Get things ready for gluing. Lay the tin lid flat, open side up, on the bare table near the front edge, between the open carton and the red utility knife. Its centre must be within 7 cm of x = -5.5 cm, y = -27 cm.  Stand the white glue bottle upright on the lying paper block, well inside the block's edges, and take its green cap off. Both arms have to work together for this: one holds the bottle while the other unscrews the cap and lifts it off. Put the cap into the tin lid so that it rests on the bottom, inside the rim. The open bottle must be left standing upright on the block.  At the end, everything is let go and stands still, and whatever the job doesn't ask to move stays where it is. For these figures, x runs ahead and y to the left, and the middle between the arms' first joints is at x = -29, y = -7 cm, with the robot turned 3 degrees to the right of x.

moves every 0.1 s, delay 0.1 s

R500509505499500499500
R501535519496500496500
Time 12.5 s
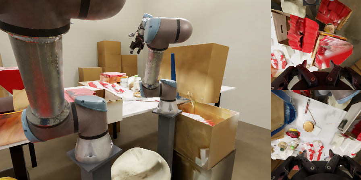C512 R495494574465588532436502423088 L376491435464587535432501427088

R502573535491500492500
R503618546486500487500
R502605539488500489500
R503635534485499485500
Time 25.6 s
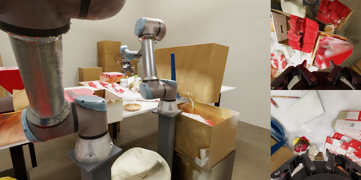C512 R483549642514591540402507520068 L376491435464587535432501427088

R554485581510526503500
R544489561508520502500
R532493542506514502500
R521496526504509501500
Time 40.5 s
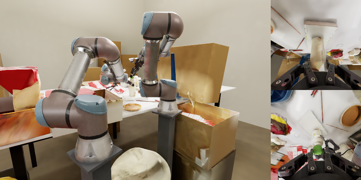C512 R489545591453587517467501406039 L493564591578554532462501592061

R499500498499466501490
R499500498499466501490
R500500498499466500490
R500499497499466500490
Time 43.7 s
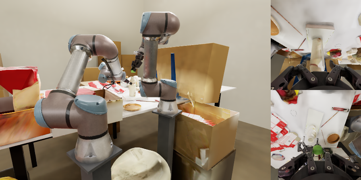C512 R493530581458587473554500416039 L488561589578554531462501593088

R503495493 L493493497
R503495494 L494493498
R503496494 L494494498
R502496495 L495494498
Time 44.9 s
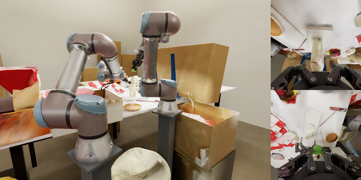C512 R494527577458587473554500416039 L486558588578554531462501593088

R502497497 L496495499
R502497497 L496495498
R502497497 L496495498
R501498497 L497496499
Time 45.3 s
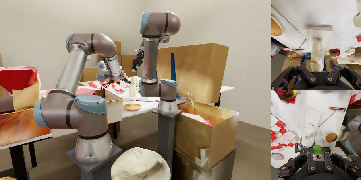C512 R494527576458587473554500416039 L485558588578554531462501593088

R501498498 L497496499
R501499499 L498497499
L498497499
L499497499
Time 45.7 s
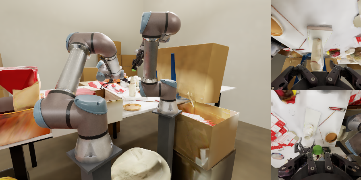C512 R494527576458587473554500416039 L485558588578554531462501593088

L499498500
hold
hold
hold
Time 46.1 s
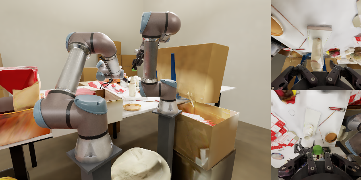C512 R495527576458587473554500416039 L484557588578554532462500593088

hold
L489492496500498500500
L461471484500494501500
L427447466499488502500
L400429446499483503500
L414439452499485502500
L414440445499485502500
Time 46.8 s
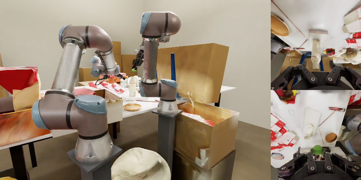C512 R495526576458587473554500416039 L470546581574555538455500589088

L431453451499487502500
L451468463499491501500
L469480475499494501500
L484490486499497501500
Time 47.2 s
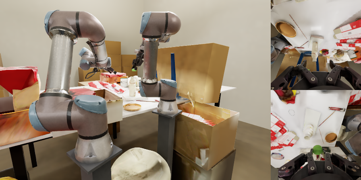C512 R495526576458587473554500416039 L452534570569557545445500584088

L492496493
L496499497
L498500498
L499501499
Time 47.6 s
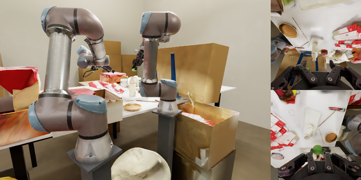C512 R495526576458587473554500416039 L449532568568557546444500583088

hold
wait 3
R498508496500498500490
R492529485500492500490
R486560466500483500490
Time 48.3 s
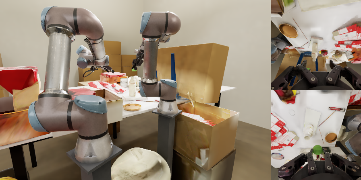C512 R494527576458587473554500416039 L449532567568558546444500583088

R480594442500473500490
R479621415500464500490
R484601426500470500490
R490610408500466500490
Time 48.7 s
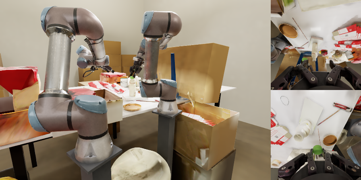C512 R490546564464587466569500428039 L449532567568558546444500583088

R495579430500475500490
R501588414500472500490
R508589404499470500490
R508571421499476500490
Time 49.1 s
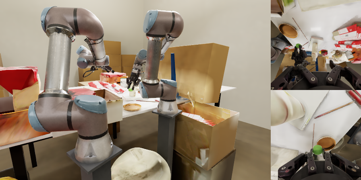C512 R488569545473587458585500447039 L449532567568558546444500583088

R513566420499476500490
R513550436499481500490
R510535454500487500490
R507522470500492500490
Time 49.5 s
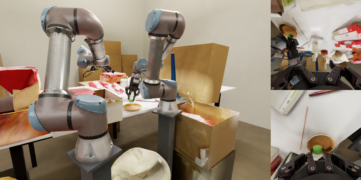C512 R490585526482587453594500465039 L449532567568558546444500583088

R505512484500496500490
R503506492
R502503496
R501501498
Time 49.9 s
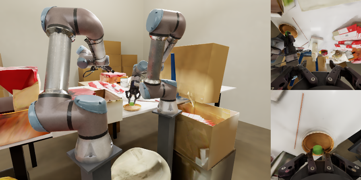C512 R491589521485587452595500469039 L449532567568558546444500583088

hold
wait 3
R500505501
R499511501
R499516501
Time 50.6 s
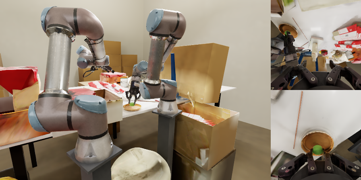C512 R492590520485587452595500470039 L449532567568558546444500583088

R500518500
R500516500
R500513499
R500511499
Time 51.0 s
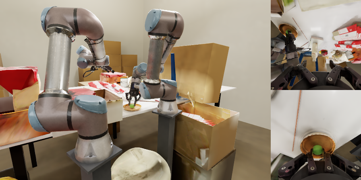C512 R492593521485587453595500470039 L449532567568558546444500583088

R500507500
R500505500
R500502500500500500521
R500501500500500500521
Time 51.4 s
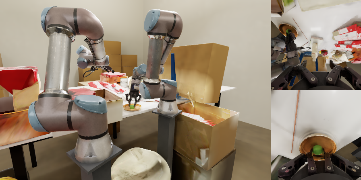C512 R492595521485587452595500470039 L449532567568558546444500583088

R500500500500500500521
R500500500500500500521
R501495503500500500531
R502490506500500500516
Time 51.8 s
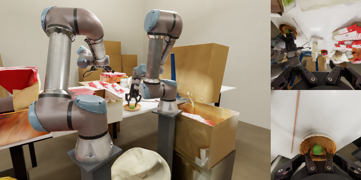C512 R492595521485587452595500470057 L449532567568558546444500583088

R503485508500500500510
R503481511500500500510
R503479512500500500505
R503478512
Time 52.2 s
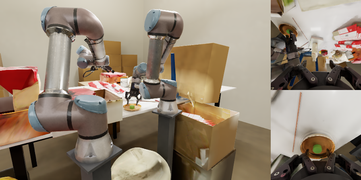C512 R492592522485587452595500470070 L449532567568558546444500583088

R504478512
R504478512
R503482510
R502487507
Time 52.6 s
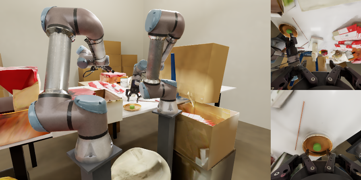C512 R493587525485587452595500469070 L449532567568558546444500583088

R501492505
R500495503
R500497502
hold
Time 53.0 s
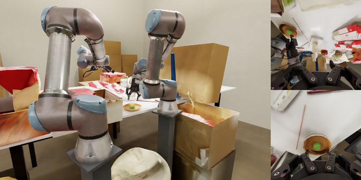C512 R493585526485587452595500469070 L449532567568558546444500583088

hold
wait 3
R499497495
R498493490
R497490486
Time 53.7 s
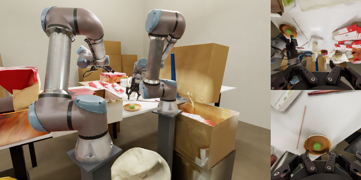C512 R493584526485587452595500470070 L449532567568558546444500583088

R496487483
R496486481
R496485481
R496486483
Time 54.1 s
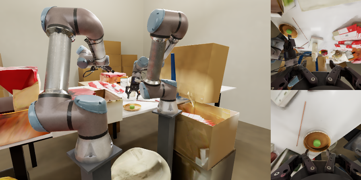C512 R493581523485587453595500470070 L449532567568558546444500583088

R496486483
R496486483
R495485482
R495485481
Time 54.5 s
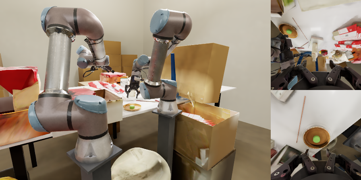C512 R492578519485587452595500470070 L449532567568558546444500583088

R495484481
R495484481
R496486483
R497489487
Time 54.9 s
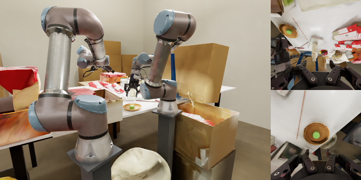C512 R491574514485587452595500470070 L449532567568558546444500583088

R498493492
R499496495
R499498498
hold
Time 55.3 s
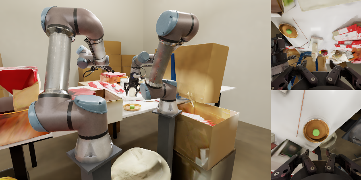C512 R490572512485587452595500470070 L449532567568558546444500583088

hold
hold
hold
hold
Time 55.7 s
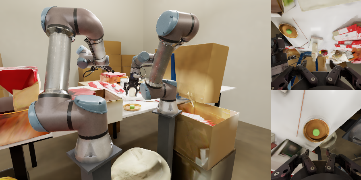C512 R490572512485587452595500470070 L449532567568558546444500583088

hold
hold
hold
hold
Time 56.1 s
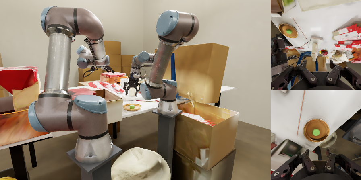C512 R490572512485587452595500469070 L449532567568558546444500583088

hold
hold
hold
hold
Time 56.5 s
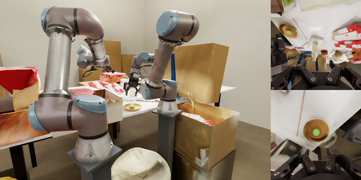C512 R490572512485587452595500469070 L449532567568558546444500583088

done
